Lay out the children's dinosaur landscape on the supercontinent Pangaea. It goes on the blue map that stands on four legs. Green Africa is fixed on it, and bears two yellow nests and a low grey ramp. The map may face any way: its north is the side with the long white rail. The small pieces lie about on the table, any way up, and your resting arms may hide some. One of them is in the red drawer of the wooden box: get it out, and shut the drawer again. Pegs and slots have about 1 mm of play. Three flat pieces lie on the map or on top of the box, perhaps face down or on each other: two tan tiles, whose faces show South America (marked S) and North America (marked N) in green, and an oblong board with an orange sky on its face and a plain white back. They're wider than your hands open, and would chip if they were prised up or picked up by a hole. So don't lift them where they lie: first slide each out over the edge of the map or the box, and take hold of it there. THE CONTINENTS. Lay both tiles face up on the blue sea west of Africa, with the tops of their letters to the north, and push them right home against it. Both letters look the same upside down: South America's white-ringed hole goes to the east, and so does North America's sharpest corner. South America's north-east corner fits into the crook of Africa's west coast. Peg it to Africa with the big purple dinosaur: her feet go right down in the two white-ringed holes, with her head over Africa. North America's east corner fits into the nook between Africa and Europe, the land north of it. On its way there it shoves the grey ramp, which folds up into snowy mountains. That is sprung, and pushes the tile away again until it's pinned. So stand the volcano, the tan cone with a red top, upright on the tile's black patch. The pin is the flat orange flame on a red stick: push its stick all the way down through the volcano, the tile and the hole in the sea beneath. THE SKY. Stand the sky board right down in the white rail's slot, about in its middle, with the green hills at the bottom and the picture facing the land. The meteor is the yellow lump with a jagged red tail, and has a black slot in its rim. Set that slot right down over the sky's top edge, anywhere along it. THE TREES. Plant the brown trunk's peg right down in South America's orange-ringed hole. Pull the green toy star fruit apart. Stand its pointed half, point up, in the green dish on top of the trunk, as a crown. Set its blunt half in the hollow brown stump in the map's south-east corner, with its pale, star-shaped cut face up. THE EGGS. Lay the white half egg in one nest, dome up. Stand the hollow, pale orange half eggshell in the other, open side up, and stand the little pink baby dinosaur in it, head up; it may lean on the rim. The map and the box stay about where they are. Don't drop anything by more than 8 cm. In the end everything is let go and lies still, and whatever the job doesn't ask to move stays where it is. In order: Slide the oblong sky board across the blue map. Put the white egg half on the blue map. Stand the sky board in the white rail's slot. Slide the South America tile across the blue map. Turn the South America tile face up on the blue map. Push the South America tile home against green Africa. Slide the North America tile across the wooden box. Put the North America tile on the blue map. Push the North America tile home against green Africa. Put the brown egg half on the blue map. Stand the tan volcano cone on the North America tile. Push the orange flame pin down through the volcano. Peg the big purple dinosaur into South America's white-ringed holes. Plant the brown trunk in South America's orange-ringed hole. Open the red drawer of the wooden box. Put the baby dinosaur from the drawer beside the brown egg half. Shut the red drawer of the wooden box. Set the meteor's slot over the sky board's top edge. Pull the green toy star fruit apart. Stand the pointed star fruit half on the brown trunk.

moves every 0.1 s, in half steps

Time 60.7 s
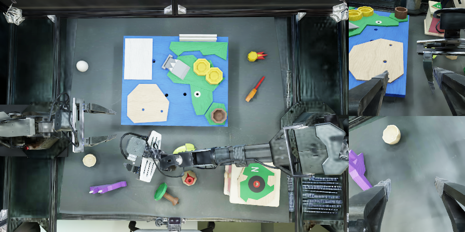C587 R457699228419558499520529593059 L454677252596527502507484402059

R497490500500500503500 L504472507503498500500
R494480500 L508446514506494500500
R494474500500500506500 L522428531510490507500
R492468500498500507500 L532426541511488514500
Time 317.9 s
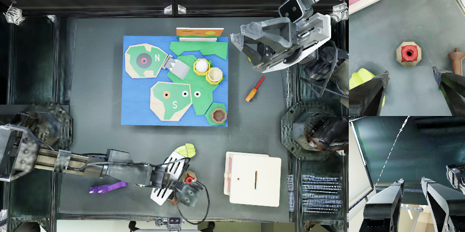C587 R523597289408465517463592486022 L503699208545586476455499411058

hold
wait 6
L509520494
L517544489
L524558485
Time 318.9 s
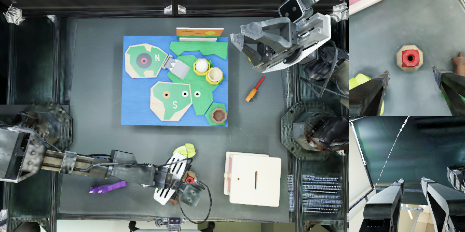C587 R523597289408465517463592486022 L506704207545586476455499411058

L523560483
L521552485
L520542486
L513524493
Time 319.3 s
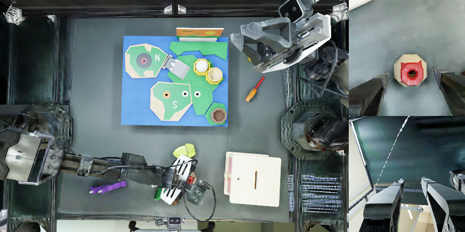C587 R523597289408465517463592486022 L509712205545586476456498410058

L504510496
hold
hold
L501498499501502499463
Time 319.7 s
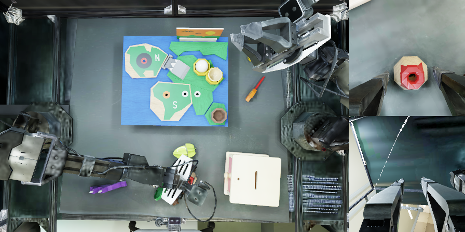C587 R523597289408465517463592486022 L510713205545586476456498410052

L500500500501502499463
L499500499503502500476
L499500501501502501480
L499500499500502500480
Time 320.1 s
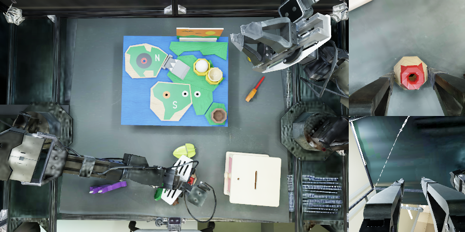C587 R523597289408465517463592486022 L510713205545586476454499411042

L500500500500500500480
L501480501
L499460501
L500430500
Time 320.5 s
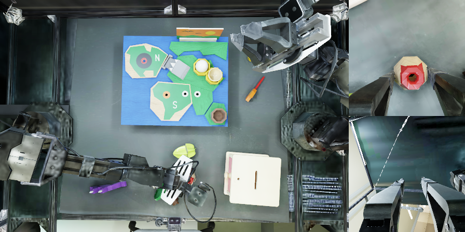C587 R523597289408465517463592486022 L509712205543587477454499411042

L504404499
L507422499
L504452499
L503474500
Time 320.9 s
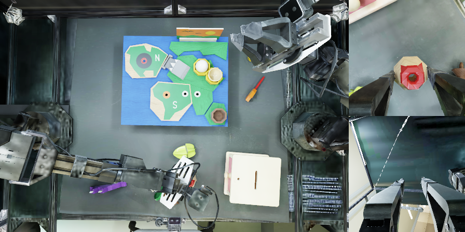C587 R523597289408465517463592486022 L509703205544587477454499411042

L504478499
L504478499
L503480500
L501482499
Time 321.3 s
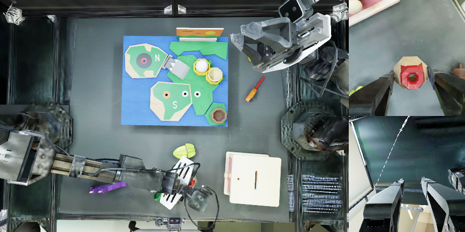C587 R523597289408465517463592486022 L510702205544587477454499411042

L501490499
L501496499
hold
hold
L501476507500498500490
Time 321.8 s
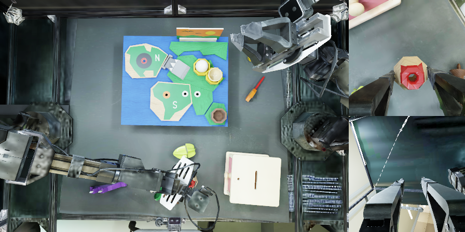C587 R523597289408465517463592486022 L510700205545586476455499411042

L503452514500496500490
L504446541500488500490
L503456567500480500490
L506464589501474501490
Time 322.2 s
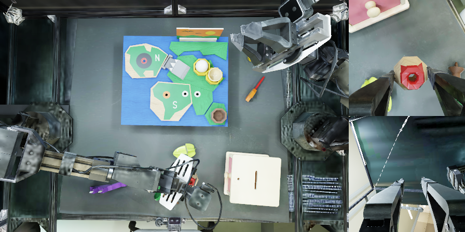C587 R523597289408465517463592486022 L510692210547586479461499408042

L505478568501482501490
L499488568501482501490
L495490572500480503490
L492490586500476503490
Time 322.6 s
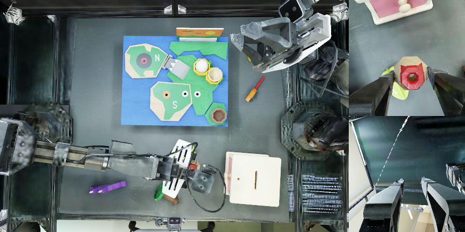C587 R523597289408465517463592486022 L511687221549586484472499404042

L492500575501480504490
L486502575501480504490
L482502576501478504490
L480500589501474504490
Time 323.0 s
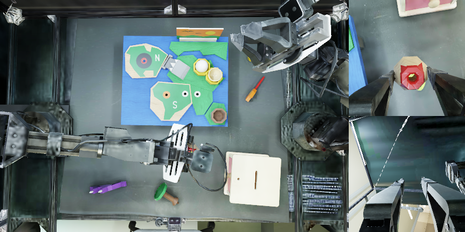C587 R523597289408465517463592486022 L510685233551586490484498401042

L485504573501480504490
L479506573501480504490
L475506575501478504490
L471504587500474506490
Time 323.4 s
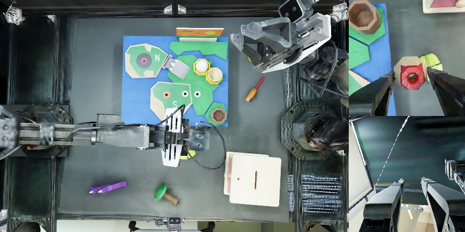C587 R523597289408465517463592486022 L508682245551586497497498400042

L478506572501478504490
L474508570501478504490
L469506572501476504490
L465504582500474506490
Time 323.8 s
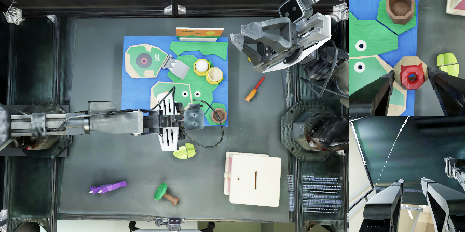C587 R523597289408465517463592486022 L504680256551586504511498401042

L471508570500480506490
L467510569501480504490
L461512572501476504490
L457508581501472504490
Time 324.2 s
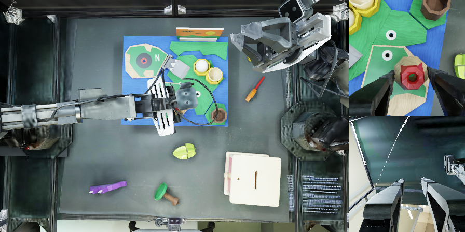C587 R523597289408465517463592486022 L500679266551586509522498403042

L465510567501478504490
L461512563500478506490
L454514564500476506490
L447510577500472506490
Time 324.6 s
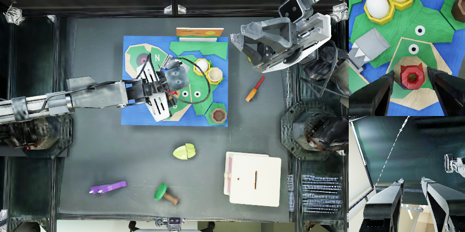C587 R523597289408465517463592486022 L494677278549586517538497407042

L458512563500478506490
L454516559500478506490
L448516559500476506490
L441516571501472504490
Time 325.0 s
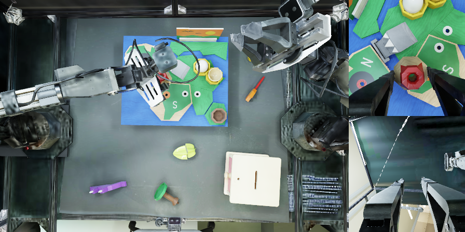C587 R523597289408465517463592486022 L487676288546585524551497414042

L453518557500478506490
L450522555500478506490
L447526552500478506490
L444524554501476504490
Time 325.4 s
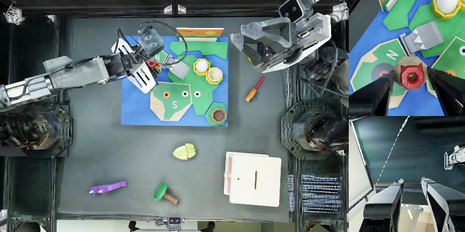C587 R523597289408465517463592486022 L480676297543585531562497422042

L450524549501480504490
L466524531500488506490
L474534519500492506490
L479542515497494506490
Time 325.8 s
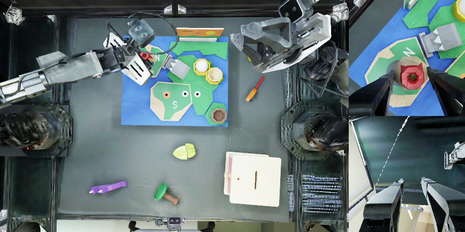C587 R523597289408465517463592486022 L476677302541585534568497427042

L480544514497494506490
L481542512498496507490
L481542512498496507490
L481544510498496507490
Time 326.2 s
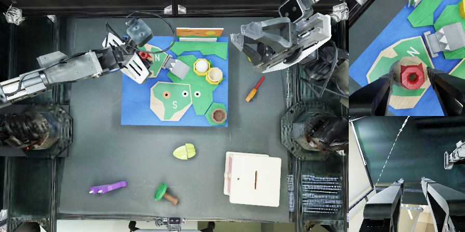C587 R523597289408465517463592486022 L474679303541584535569496428042

L481546510498496507490
L483546511498496507490
L483542508497498508490
L484538507497498508490
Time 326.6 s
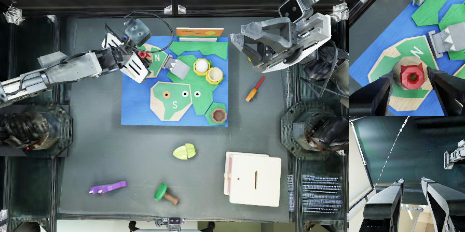C587 R523597289408465517463592486022 L474681304541584536570496429042

L487534504497498508490
L489534503497500508490
L487534504497500508490
L489534503497500508490
L491524503498500507490
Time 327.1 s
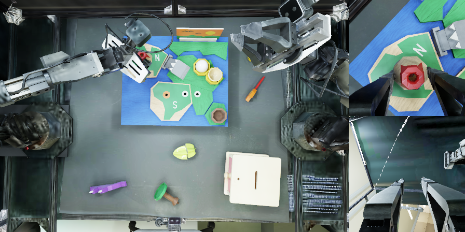C587 R523597289408465517463592486022 L473684305539585535571497429042

L494514503
L497508503
L499504501
hold
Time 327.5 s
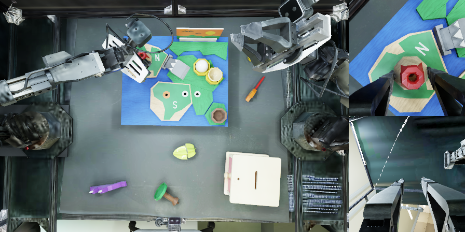C587 R523597289408465517463592486022 L472685305538586535571498429042

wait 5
L497506500
L497512500
L499512501501500501490
L500508500
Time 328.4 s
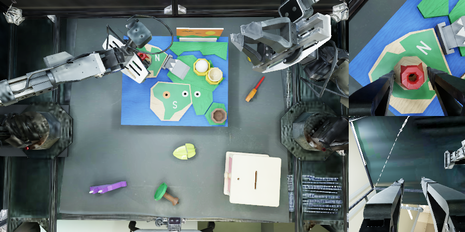C587 R523597289408465517463592486022 L472687305537586536570499429042

L500506500
L503502497
hold
hold
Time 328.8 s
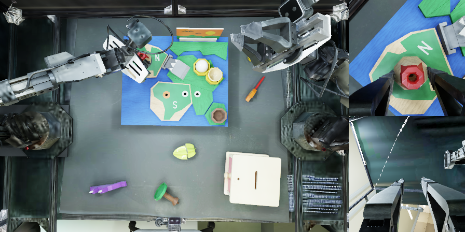C587 R523597289408465517463592486022 L471687305537586536570500429042

L501500496
L501500496
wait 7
L501502499
L501506499
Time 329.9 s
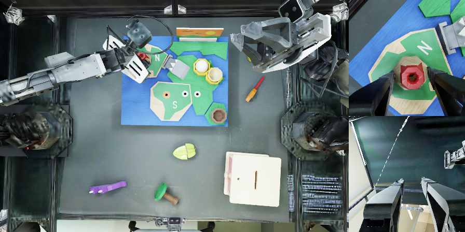C587 R523597289408465517463592486022 L472688305537586536571499429042

L500510500
L500512500
L500514500
L499514501
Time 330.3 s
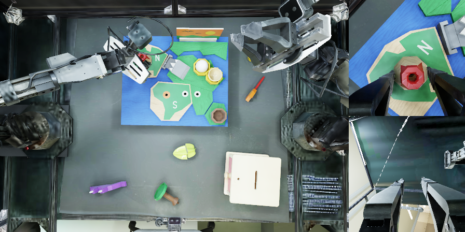C587 R523597289408465517463592486022 L472689305537586536571499429042

L500510500
L500500500
L500500500500500500490
hold
hold
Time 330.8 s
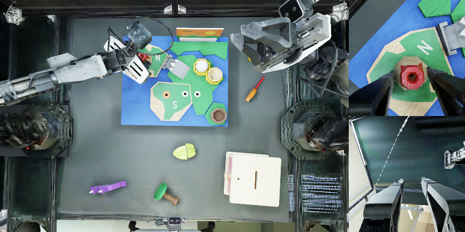C587 R523597289408465517463592486022 L472689305538585536571499429042

L500502500500500500514
L500502500500500500513
L500502500500500500510
hold
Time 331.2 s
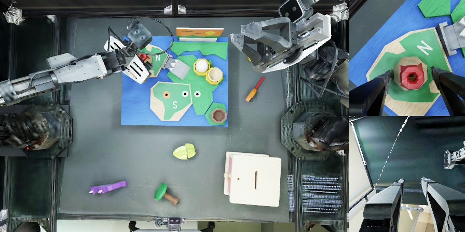C587 R523597289408465517463592486022 L472689305538585536571499429053

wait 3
L496480496
L492462491
L487434487
L487412484
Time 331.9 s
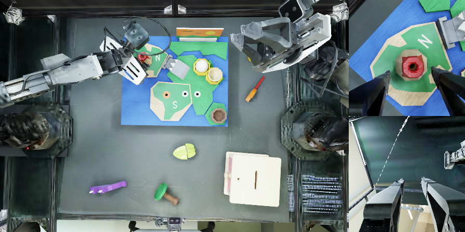C587 R523597289408465517463592486022 L470686304536586535571500430053

L496428490
L503454497
L507476502
L506480503
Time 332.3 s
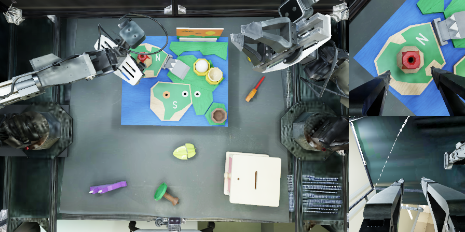C587 R523597289408465517463592486022 L468680302536586536571499430053

L506482503
L506482503
L506484503
L504490501
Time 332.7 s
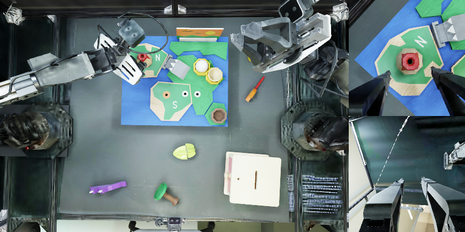C587 R523597289408465517463592486022 L469678303537585536571499429053

L501496501
hold
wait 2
R498510516497508497500
R497522531496514493500
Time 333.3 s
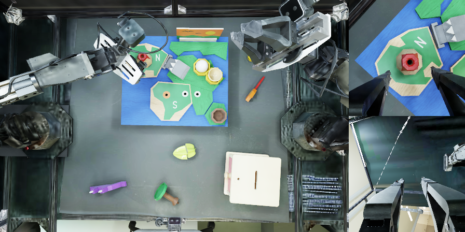C587 R523598291408466520463592486022 L469677303538585536571499429053

R494540548493522484500
R492554558490528479500
R495544544492520483500
R498550541490520481500
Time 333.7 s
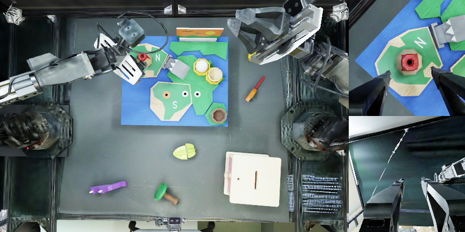C587 R523604299409476534470595487022 L469677303538585536571499429053

R498560547490522479500
R498554538492518480500
R500564537489518477500
R504574538489520474500
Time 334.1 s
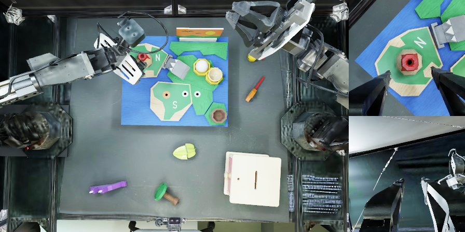C587 R524612307412488546479597486022 L469677303538585536571499429053

R502564531490516479500
R507568530489516474500
R510576530488518470500
R508566523490514476500
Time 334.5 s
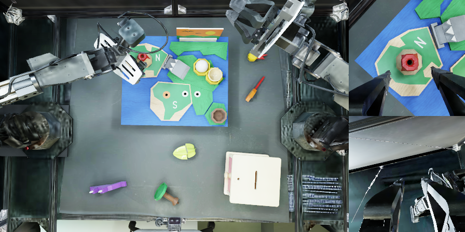C587 R525621312417502555490598482022 L469677303538585536571499429053

R511570520489512474505
R515580521486514472505
R514568514489512474500
R517572512489510472500
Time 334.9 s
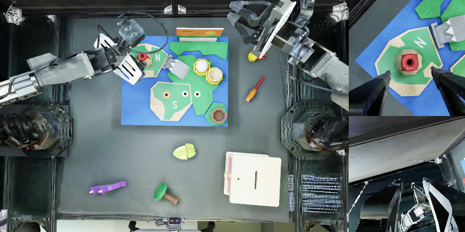C587 R528632317424518562503597475026 L469677303538585536571499429053

R521582510488512467500
R517570506489508474500
R521572502486508472500
R528580500485508467500
